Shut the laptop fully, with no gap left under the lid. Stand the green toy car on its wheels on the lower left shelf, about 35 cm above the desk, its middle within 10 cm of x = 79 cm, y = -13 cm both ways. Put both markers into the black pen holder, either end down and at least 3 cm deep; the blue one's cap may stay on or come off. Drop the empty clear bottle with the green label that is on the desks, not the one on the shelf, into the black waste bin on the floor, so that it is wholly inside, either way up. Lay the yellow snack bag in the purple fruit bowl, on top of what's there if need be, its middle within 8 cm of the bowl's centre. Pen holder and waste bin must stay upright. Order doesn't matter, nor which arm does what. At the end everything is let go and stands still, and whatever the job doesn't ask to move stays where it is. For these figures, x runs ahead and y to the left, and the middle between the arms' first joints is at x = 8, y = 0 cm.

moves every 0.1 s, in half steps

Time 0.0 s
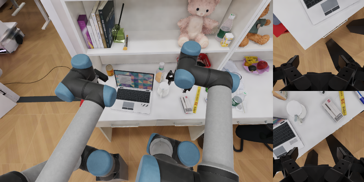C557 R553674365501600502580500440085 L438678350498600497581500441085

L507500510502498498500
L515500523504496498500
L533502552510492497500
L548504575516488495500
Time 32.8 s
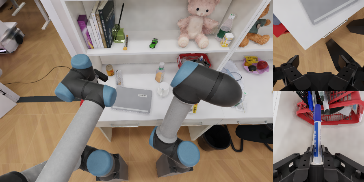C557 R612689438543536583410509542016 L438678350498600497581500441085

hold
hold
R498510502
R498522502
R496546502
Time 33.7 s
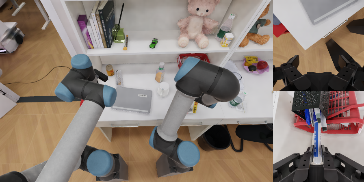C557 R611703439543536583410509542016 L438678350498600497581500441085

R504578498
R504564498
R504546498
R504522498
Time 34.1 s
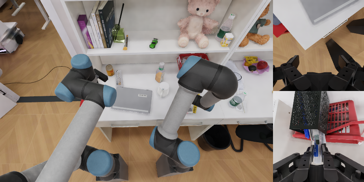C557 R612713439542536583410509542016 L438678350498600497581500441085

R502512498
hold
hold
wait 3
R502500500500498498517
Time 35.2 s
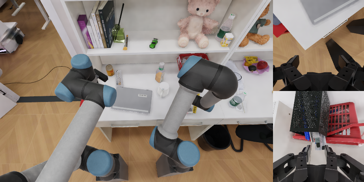C557 R612714439542536583410510542033 L438678350498600497581500441085

hold
hold
hold
R495490490
R491480481
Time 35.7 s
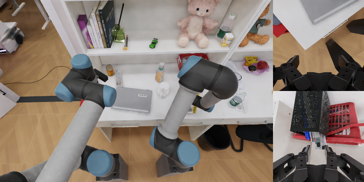C557 R612714438542536583410510541033 L438678350498600497581500441085

R482464461502502506500
R479454449501506512500
R483458445502514534500
R493470452503520550500
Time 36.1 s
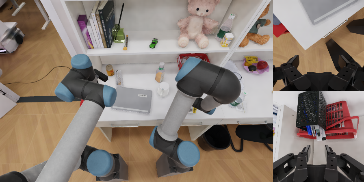C557 R608707429541541581411498546033 L438678350498600497581500441085

R502484456506528568500
R504490458506530574500
R506494460506532580500
R508494462506532580500
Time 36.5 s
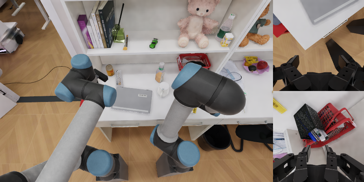C557 R609705422533556576432458560033 L438678350498600497581500441085

R508496462508532581500
R508494462508532579500
R512494461508534579500
R516490461506538578500
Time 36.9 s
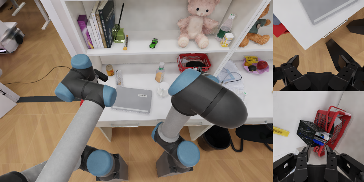C557 R611705415518566573474431568033 L438678350498600497581500441085

R524488457506542576500
R526484457506544574500
R539478454506548570500
R547476452504552568500
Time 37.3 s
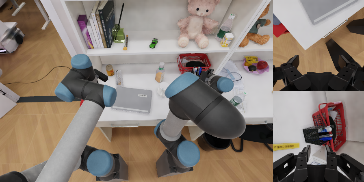C557 R616702407507569572528429565033 L438678350498600497581500441085

R565468447501560560500
R575462444497566554500
R591454441494572546500
R599454439490574542500
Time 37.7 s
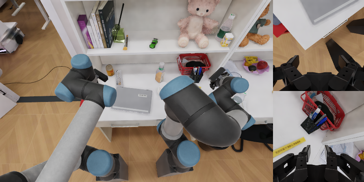C557 R630696397512574566573448545033 L438678350498600497581500441085

R606456438488576539505
R606460436486576539505
R608468434488576539510
R610472434488576539506
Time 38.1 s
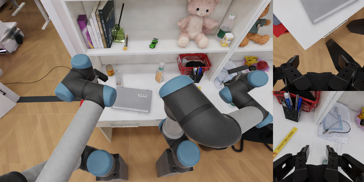C557 R648689385520583552596472507041 L438678350498600497581500441085

R610482434488576539514
R610486434486576539509
R603502443488568535515
R595510451488562531507
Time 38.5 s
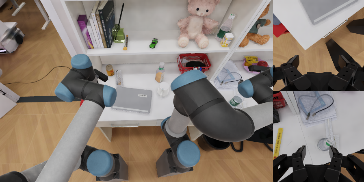C557 R667688374519592535593494464055 L438678350498600497581500441085

R567534476493540522508
R546550494495526514500
R524554509500508504500
R515544511
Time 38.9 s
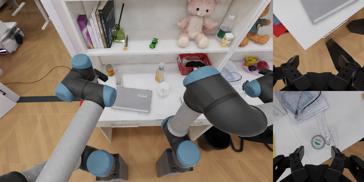C557 R675696373517594530587500450060 L438678350498600497581500441085

R506524506
R502512504
hold
hold
R504516504
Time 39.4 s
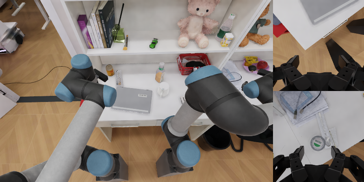C557 R676698373517594530587500450060 L438678350498600497581500441085

R506530508
R509554517
R509568521
R509566519
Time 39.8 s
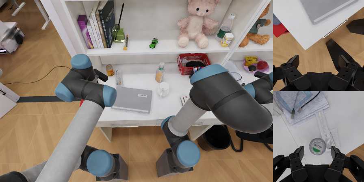C557 R677707376517594530587500450060 L438678350498600497581500441085

R507552514
R504526506498500502478
R500512504498500502478
R500500500500500500460
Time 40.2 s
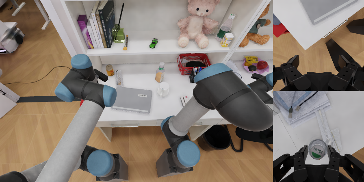C557 R678712377517594529587500450041 L438678350498600497581500441085

R500498502500500500460
R500498500500500500462
R500498500500500500470
R502500500502500500471
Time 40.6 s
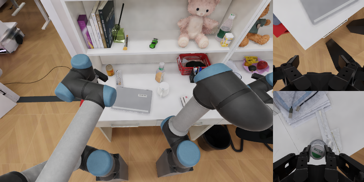C557 R678712378517594529587500450029 L438678350498600497581500441085

R500500500500500500471
R500500498
hold
hold
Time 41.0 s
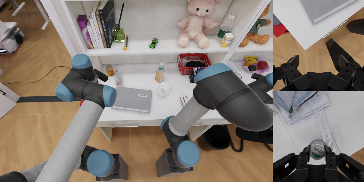C557 R678712377517594529587500450029 L438678350498600497581500441085

R500486500
R500472500
R503454488
R505448476502498498490
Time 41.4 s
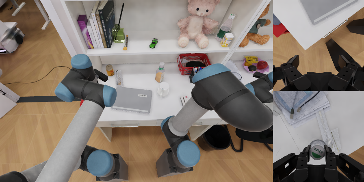C557 R678707376516594529587500451029 L438678350498600497581500441085

R509456436506498496490
R513472405508496496490
R517486367510496497490
R520488357510494495490
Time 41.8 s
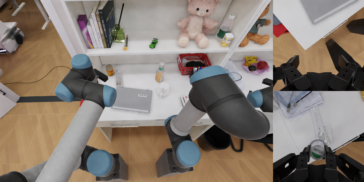C557 R680702358517592534588501453029 L438678350498600497581500441085

R518498349512494495490
R518508351512492495490
R516540361512492495490
R515564371514492493490
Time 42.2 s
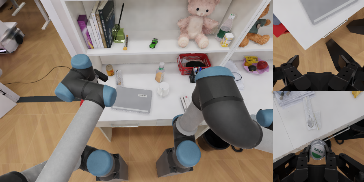C557 R684706332519589542590502457029 L438678350498600497581500441085

R511604402514494493490
R510624426514492493490
R504646462512492495490
R503650478512492495490
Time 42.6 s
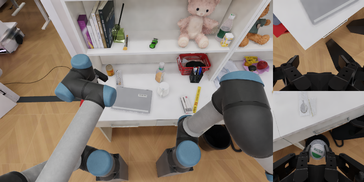C557 R686728320520584551592501461029 L438678350498600497581500441085

R500656494512494497490
R500654494510496497490
R498654496510496497490
R498654496510494497490
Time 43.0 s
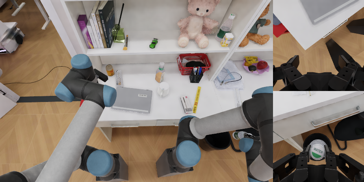C557 R686756319521580557593501464029 L438678350498600497581500441085

R498656496512494495490
R500654496512494495490
R502654498510494495490
R504654500510494497490
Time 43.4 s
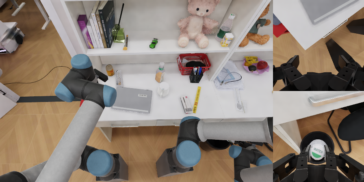C557 R686784318521575563595501468029 L438678350498600497581500441085

R505652512508494496490
R509650523510496497490
R513642549506496496490
R516636567
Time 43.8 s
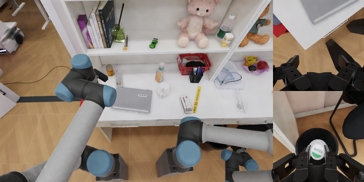C557 R688810324521571567596500471029 L438678350498600497581500441085

R518610581
R516592579
R511560559
R506544540
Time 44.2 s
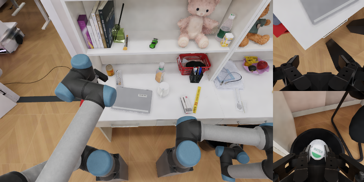C557 R691826336520571567596500471029 L438678350498600497581500441085

R503518518
R501510510
hold
hold
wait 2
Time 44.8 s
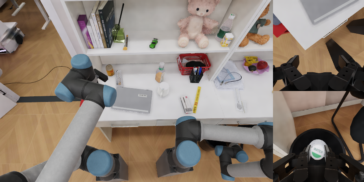C557 R691827338520571567596500471029 L438678350498600497581500441085

R500500500502500500530
R500498500502500500530
R500498500500500500530
R498500500500500500523
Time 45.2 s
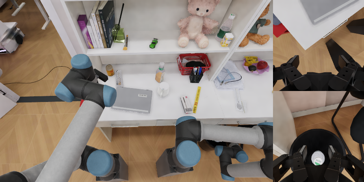C557 R691827338520571568596500471054 L438678350498600497581500441085

R500500500500500500511
hold
hold
hold
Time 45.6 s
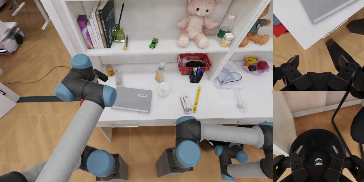C557 R691827338520571568596500471059 L438678350498600497581500441085

hold
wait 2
R498488492
R497478484
R492450462
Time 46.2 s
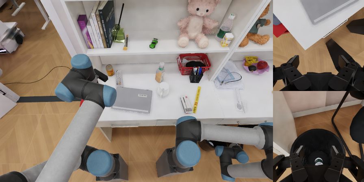C557 R690825336520571568596500471059 L438678350498600497581500441085

R489430445
R486398429
R486384425
R489364437500500496500
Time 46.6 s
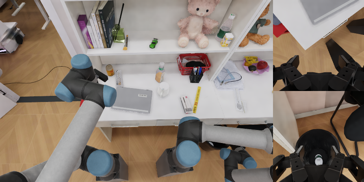C557 R688807324520571568596500471059 L438678350498600497581500441085

R495358452500498492500
R499350476503498490500
R505350488503498490500
R508348504503498488500
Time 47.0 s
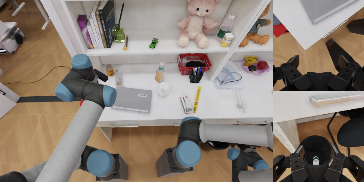C557 R688781320523569569596495472059 L438678350498600497581500441085

R510348509501498488500
R509348513501498488500
R511348515503498488500
R517350521503498488500
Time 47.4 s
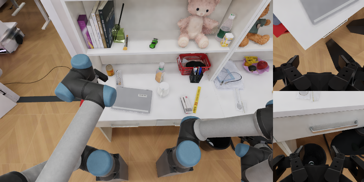C557 R690753322527566570596488473059 L438678350498600497581500441085

R521352523503498486500
R534358534501496486500
R546362541503496486500
R571382556503496486500
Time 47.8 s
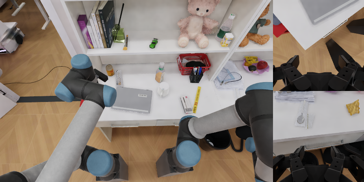C557 R696728328531563571595481475059 L438678350498600497581500441085

R587400565503498486500
R608438578503498486500
R616464584503498486500
R624492587503498488500
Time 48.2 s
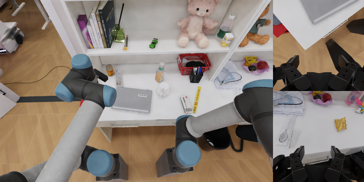C557 R715717341536559573593473476059 L438678350498600497581500441085

R624500587501496488500
R624512587501496488509
R623518589501498488509
R623528589503498488516
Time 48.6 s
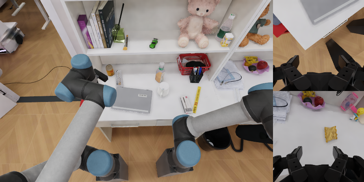C557 R738718357539555574591466477068 L438678350498600497581500441085

R622532587503498490508
R618540586503498490514
R613544588501498490507
R590554583500498492508
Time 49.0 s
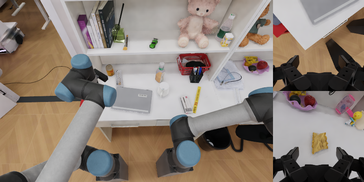C557 R759724373542552575589460478082 L438678350498600497581500441085

R568560574
R537554552
R524540535
R507522516
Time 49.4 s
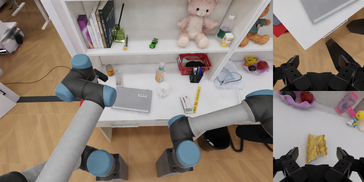C557 R766732381542551575589459478084 L438678350498600497581500441085

R504512508
R500506502
R500506502
R500504502
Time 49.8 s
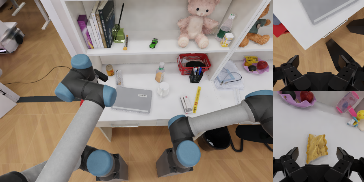C557 R766733382542551575589459478084 L438678350498600497581500441085

hold
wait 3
R504506506
R509512513
R517526525
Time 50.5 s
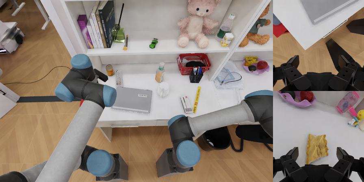C557 R767735383542551575589459478084 L438678350498600497581500441085

R522534533500502500500
R526540539
R528540540
R522532529
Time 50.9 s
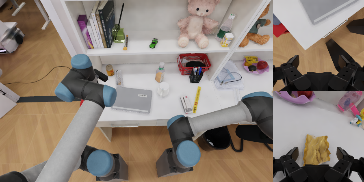C557 R772741390543551575588459477084 L438678350498600497581500441085

R515524523500502500500
R505512510500502500487
R502506506500502500487
R500500500500500500460
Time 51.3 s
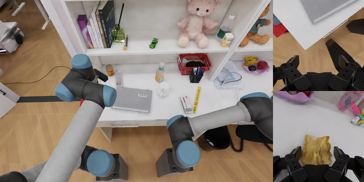C557 R773743392543551574588459477071 L438678350498600497581500441085

R500498498500500500460
R500498498500500500460
R500500498500500502460
R500506498500500502460
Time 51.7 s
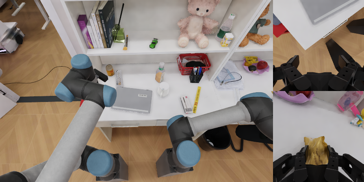C557 R773743392543551574588459477039 L438678350498600497581500441085

R500506498500500502460
R498506498500500500461
R498506498500500502461
R498504498
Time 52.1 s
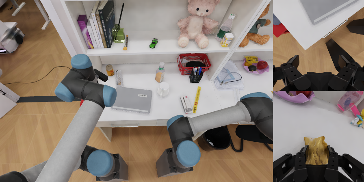C557 R773743392543551574588459477039 L438678350498600497581500441085

R500504498
R500504498
R500504496
R498504496
R498504498
R500504498
R500504498
R500504498
R500504498
R500504498
R500490498
R500476498
R496444502
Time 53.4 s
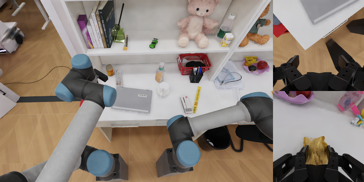C557 R773741392543551574589460477039 L438678350498600497581500441085

R496416506
R474412533500502498490
R455424558502506496490
R425448594502508496490
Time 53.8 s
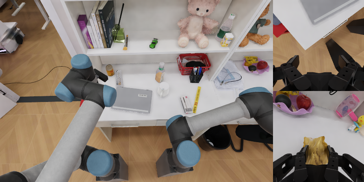C557 R767729399545551573588460475039 L438678350498600497581500441085

R414456610502510496490
R403464623502508498490
R401462623502510498490
R403464625504510498490
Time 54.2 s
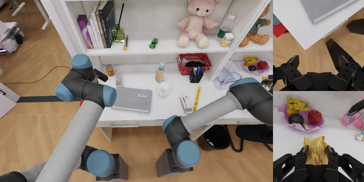C557 R750725420549550571586460469039 L438678350498600497581500441085

R407464625502510496490
R425466634504510496490
R438466641502512496490
R483472637504512498490
